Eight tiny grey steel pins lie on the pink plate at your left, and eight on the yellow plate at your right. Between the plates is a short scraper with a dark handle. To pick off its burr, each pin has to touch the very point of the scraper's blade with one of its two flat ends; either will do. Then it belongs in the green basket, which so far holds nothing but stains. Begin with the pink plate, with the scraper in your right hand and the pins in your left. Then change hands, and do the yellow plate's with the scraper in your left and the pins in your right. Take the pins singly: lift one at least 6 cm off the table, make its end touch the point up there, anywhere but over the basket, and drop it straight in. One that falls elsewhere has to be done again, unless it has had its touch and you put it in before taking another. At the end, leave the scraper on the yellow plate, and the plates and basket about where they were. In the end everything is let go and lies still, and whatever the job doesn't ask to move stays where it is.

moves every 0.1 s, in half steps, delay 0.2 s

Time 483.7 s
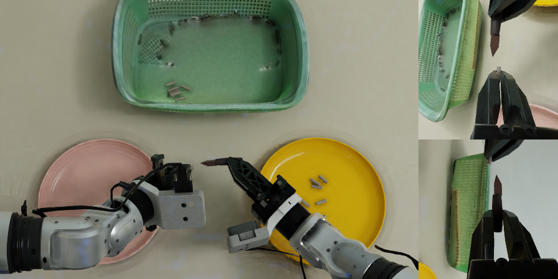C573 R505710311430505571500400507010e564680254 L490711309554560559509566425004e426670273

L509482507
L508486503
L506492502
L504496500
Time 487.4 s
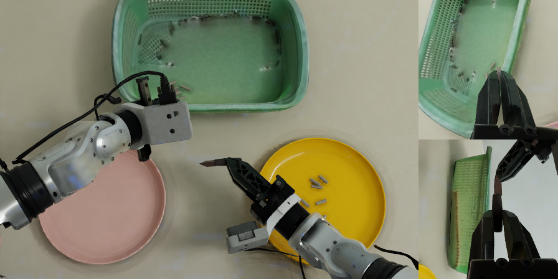C573 R505710310430505571500400507010e564680254 L486709335554566552521549416004e432668278

L477502544477478492514
L484498523492488495511
L487494509500494498507
L494494504
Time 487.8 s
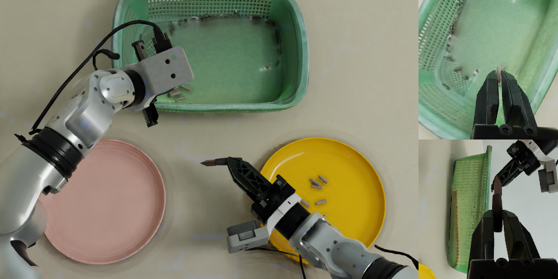C573 R505710311430505571500400507010e564680254 L485711345551572546537529412010e443669283

L494498502
L494498502
L494498502
L496498502
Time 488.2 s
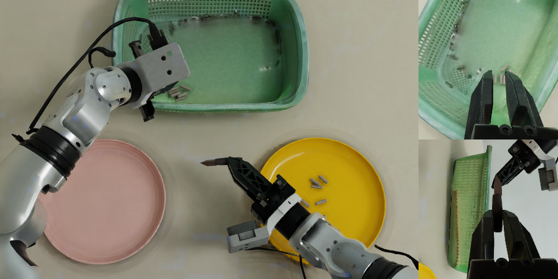C573 R505710311430505571500400507010e564680254 L484710345552572547538529413014e443669283

hold
hold
R500498500489504507490 L485490487499492492500
R500498500477510512490 L468482474499484484500
R498504500458520525490 L448476448496470470500
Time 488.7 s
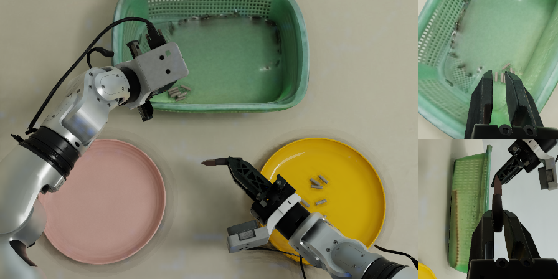C573 R505710311430505572500400508010e564680254 L483710346551572548540529413014e441669282

R494512500444528532490 L448478428493464458500
R494516502437532537490 L442482420493454456520
R494516500437532539490 L451488420491454457520
R494518500435530541490 L455508419487450463512
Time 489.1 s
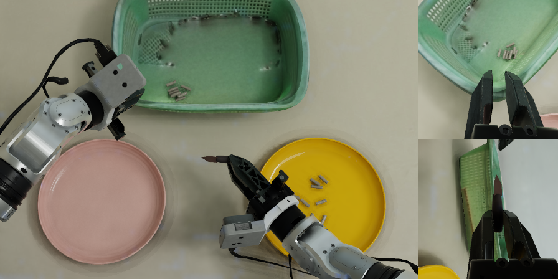C573 R505711311439515578516406530010e564680253 L470708338549565557563519424018e427669273

R494520498435530539490 L454520423485444465500
R492518499435530539490 L467526438486452471500
R492520497435532539490e488522503 L476526454486460477500
R492520497437534539490e484526505 L490512477493478487500
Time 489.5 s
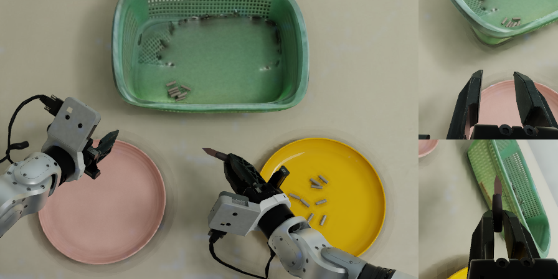C573 R504713312449532580544430556010e563682253 L459712323541562567586499448033e416669259

R494518496439536539490 L495506488498490494500
R494516498447540536490 L500502496
R492518499449546534490 L500506496
R494522498456554530490 L500506496
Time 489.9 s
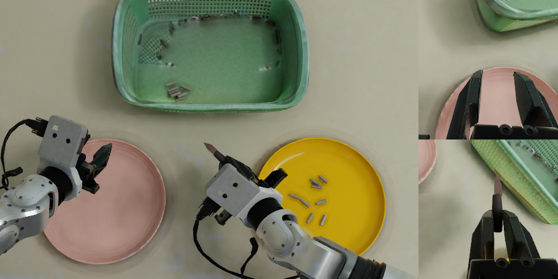C573 R503716312457550575570465563010e560686255 L457714319537562570591490460033e415669254

R492522497460560527490 L500506494
R492522495466566523490 L500504496
R494520496467570519490
R494524496471568516490 Le500510496
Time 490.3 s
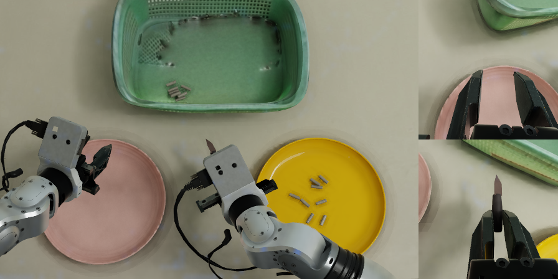C573 R501720312471562573591494541010e552693257 L457714319537562569591490461033e414669254

R496528496473564516490 Le500510496
R498536496477558514490
R496538496481550512490 L498498502
R498538498489530507490
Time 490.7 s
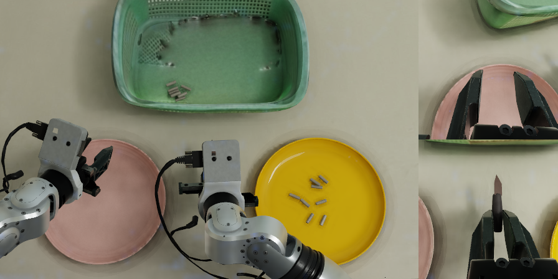C573 R499724312493573568600508502010e541700258 L457714318537562569591489461033e414670254

R500534500498514502490
R500528500
R492522499
R490514499
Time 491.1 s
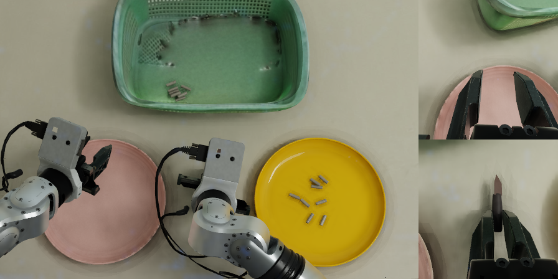C573 R500730312503578563598511482010e535703257 L457714319537562569591490461033e414670254

R490510497
R488506495e489508491
R488502497e489508491
R490500497500496500514
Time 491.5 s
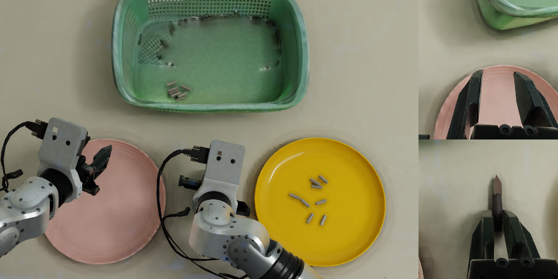C573 R500733312504577563598511481010e535704256 L457714319537562569591490461033e414670254

R494500496500496498514
R492500495500496500512
R494502494
R494502496
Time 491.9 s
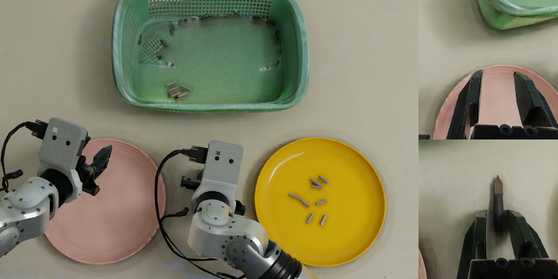C573 R500733312503577563598511482022e534704255 L457714318537562569591490461033e414670254

R496502496
R496502498
R498500498
R498502498
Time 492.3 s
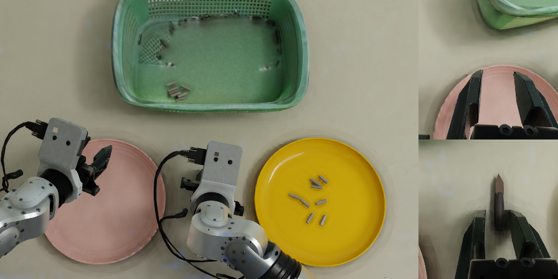C573 R499733312503577564598511483023e534704255 L457714318537562569591490461033e414670254

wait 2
R502486498
R504470498
R524452494500488500536 L502500500
R544442495502478498536 L504500500
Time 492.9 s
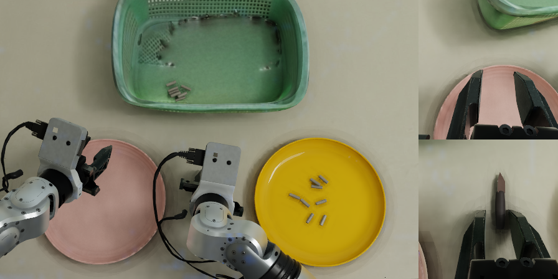C573 R499732311502577563598510484023e535704255 L457714318537562569591490461033e414670254

R563446487502462496524 L520504496496496502500
R563450481502450498506 L534506495492492503500
R580462476502436498500 L559510489486488503500
R584470469500428498500 L571518482482484505500
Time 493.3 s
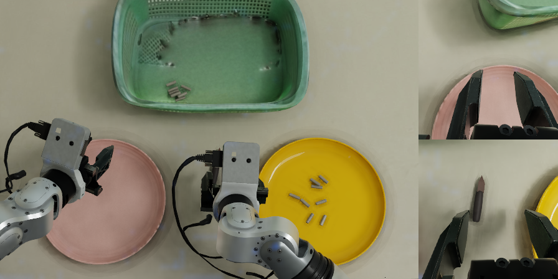C573 R508725309495578562600507499059e545700255 L458715319535563570592491462033e415672255

R596476466500424496500 L590524477479482508500
R598476468502422494500 L596528474477478512500
R608476473503424492500 L598532474479480512500e597574561
R609476477505422492500 L588538477481482512500e604568544
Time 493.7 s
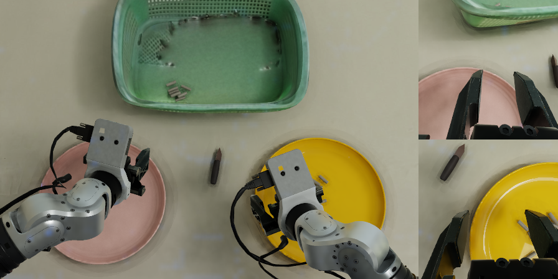C573 R524723302471580552591507541059e564687247 L473716317527569567595490472033e423680264

R589480485508434493500 L583538483487486509500
R573484488506446494500 L574540492493488511500
R544486499506470496500 L558534497499494508500
R529488506506490496500 L544528499502498506500
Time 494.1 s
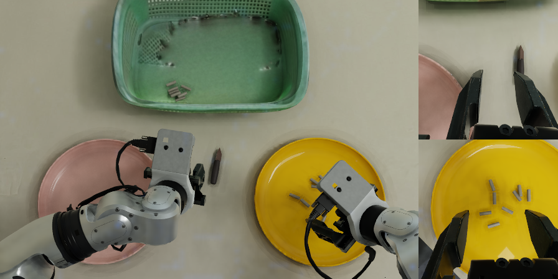C573 R540721295453581535565505575059e571673239 L491722312519577561598491482033e440692272

R515488509508500495500 L522514500
R513488511508502495500 L514502501e516508497
R511486513508502497500 L508496501e508506497
R511486513508502497500 L506496500
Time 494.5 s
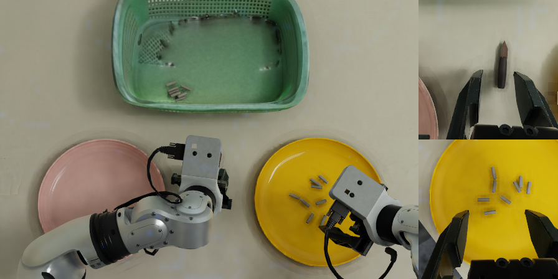C573 R543721294451582530558505582059e571672238 L498727312515578561599493485033e448695273

R511488513506502498500 L506498500
R507492509 L506498498
R504496504 L506498498
L506498498
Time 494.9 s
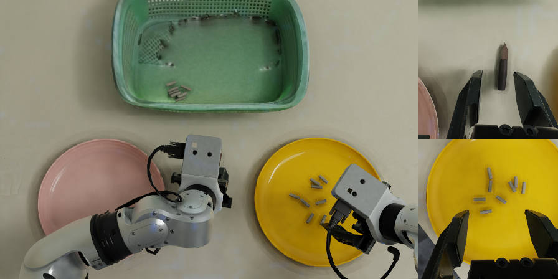C573 R544720295452582532558502581059e571671238 L498727312514578562599494485033e449696272

L504498498
hold
hold
hold
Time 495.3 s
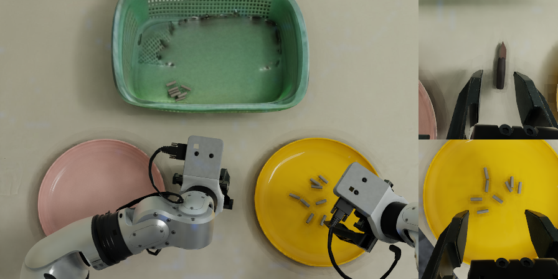C573 R545719296452582533558502581059e571671238 L498727312515578561599494484033e449696272

hold
L504510504500496500489
L506520504500492500489
L506524506500490500493
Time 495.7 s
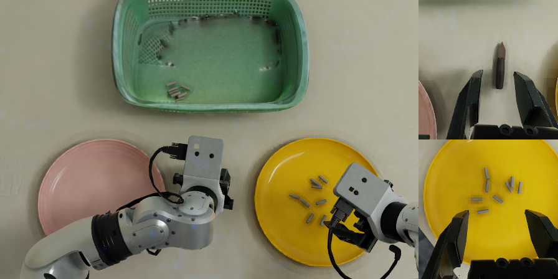C573 R545719296452582533558502581059e571671238 L498727312515577562598494484032e449696272

L502522504498492500500
L500520500
L498522498
L498520498
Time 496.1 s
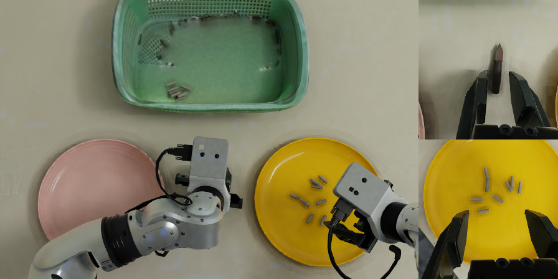C573 R545719296452582533558502581059e571671238 L500729313513577563599494487023e452697272

L498520498
L498518498e503512488
L498514496e503512488
L498508498
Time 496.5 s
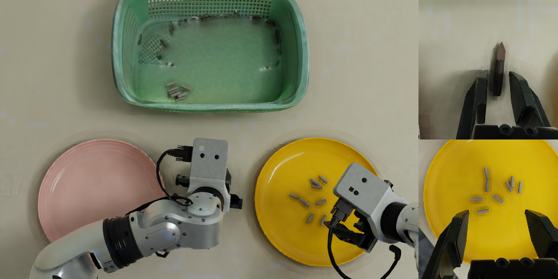C573 R545719296452582533558502581059e571671238 L500732313512577562599494488023e452697271

L496504500500498500477
L498506498498498500477
L498506498498498500489
L498508498498498500490
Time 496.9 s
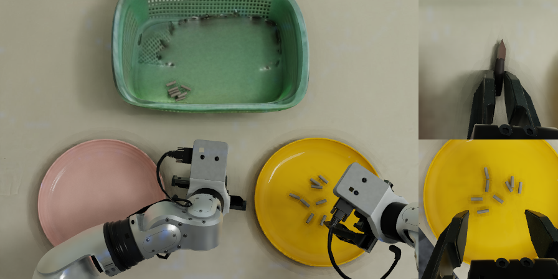C573 R545719296452582533558502581059e571671238 L500733313512577563599494488011e452698270

L498506498498498500490
L498506498
L498506496
L498506496
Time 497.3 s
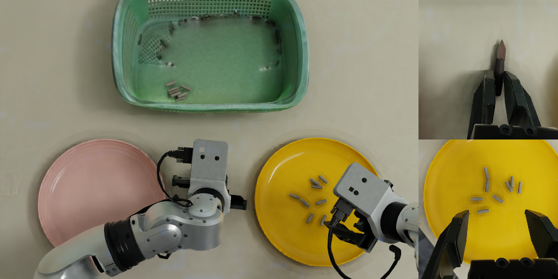C573 R545719296452582533558502581059e571671238 L500733313512577563599494489011e453698270

L498506496
L498506496
L498488498
L498472500
L498454502511510507490
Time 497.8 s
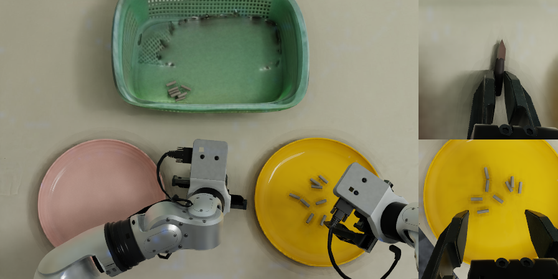C573 R545719296452582533558502581059e571671238 L500733313512577563599494489011e453698270

L503438508525520512490
L502442506540532523490
L500452502549538530490
L498458500557544536490
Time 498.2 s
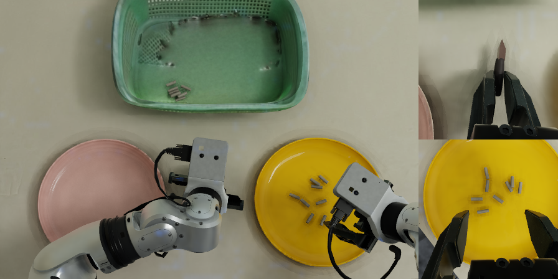C573 R545719296452582533558502581059e571671238 L498727313511574567599501483011e451697271

L498460500561548537490
L500456498563550537490
L500452498563550537490e466486499
L502448496563548537490e464480501
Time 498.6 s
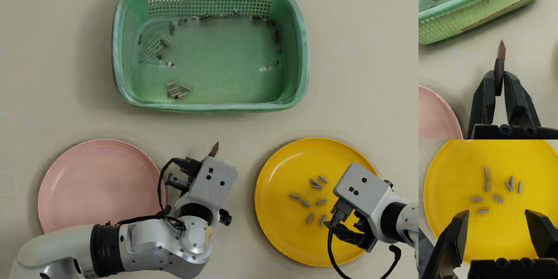C573 R545719296452582533558502581059e571671238 L496722313516554583588530464011e446694272

L502444496565548537490
L500446494563548537490
L501448492563550535490
L501454490561550535490
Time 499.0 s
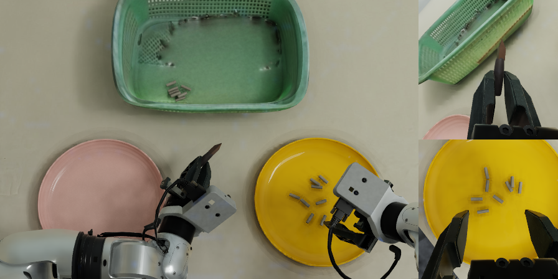C573 R545719296452582533558502581059e571671238 L495715313531528591565563458011e439690273

L503456488561550535490
R490508505500494500460 L503460486561550535490
R479514510500488502460 L503464486561550537490
R463530519500478502466 L499472486561548537490
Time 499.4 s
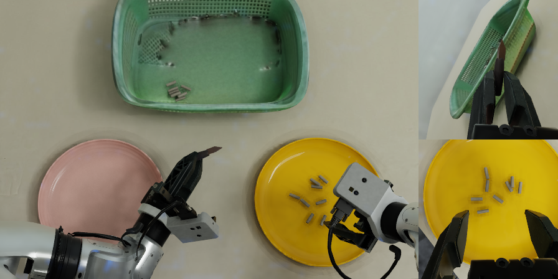C573 R544719296452581533558502581053e571672239 L494708312553506585537588470011e433681274

R454540522500472500485 L497476486561548537490
R457540517500474498495 L497500486549542532490
R471536510498478498500 L497522488540534527490
R486522503498488498500 L501522492523520514490e502512498
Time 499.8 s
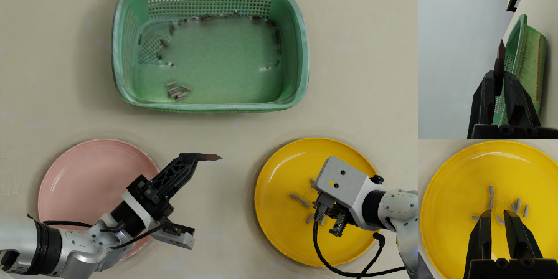C573 R537723299446580527547501588014e569677244 L493704311574494567511599497011e430674275

R492510503500494500500 L502506498512510505490e498508496
L500494502
L500488506
L500490506
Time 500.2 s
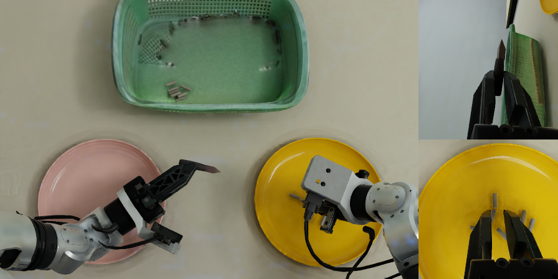C573 R535727300445580523541502591013e567680247 L493708309582494557502600508011e430675275

L500490504
L500490504
L500492502
L500494502
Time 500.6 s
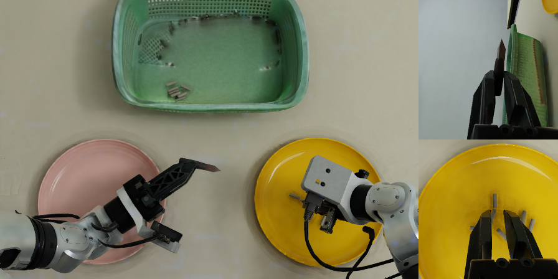C573 R535727300445580523541502591013e567680247 L493707309582493557502600509011e430674275

hold
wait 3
R490508503
R483514507
R481518508
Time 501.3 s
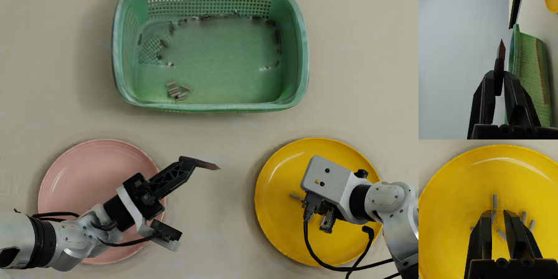C573 R534727300445580523540502591013e567680247 L493706309582493557502600509011e430674275

R489514507498502498500
R496514502
R500516500
R502516500
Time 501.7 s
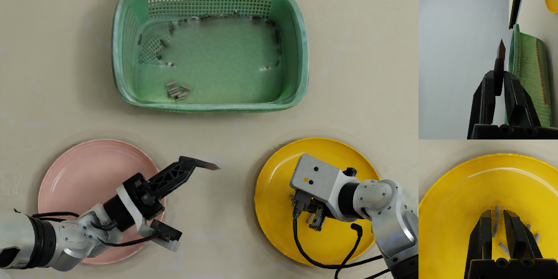C573 R531729301444580522540502592013e566682249 L493706309582493557503600509011e430674275

R502518496
R504518494
R504514494
R502508498
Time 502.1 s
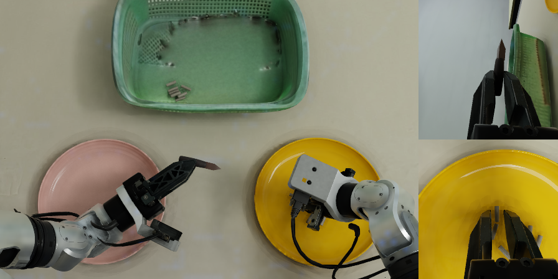C573 R531731302445580523540502591013e565683249 L493706309582493557503600509011e430674275

R502510496
R502510496498502498486
R502510494498502498486
R504510494
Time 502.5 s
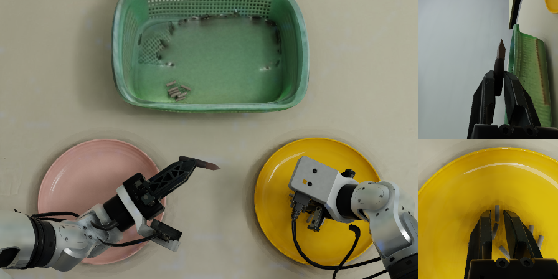C573 R531732302444580523540501592009e565683249 L493706309582493557503600509011e430674275

R504510494
R504510494
R504510494
R504508494
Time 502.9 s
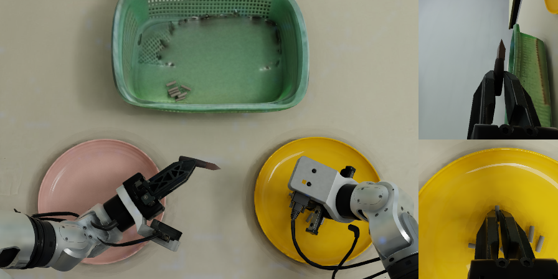C573 R531732302444580524540501592004e565683249 L493706309582493557503600509011e430674275

R504508494
R504508494
R504508494
R504500496
R502492496
R498478496500502498497
R494466498506500498497
R462436505527494492497
R439414509549490486497
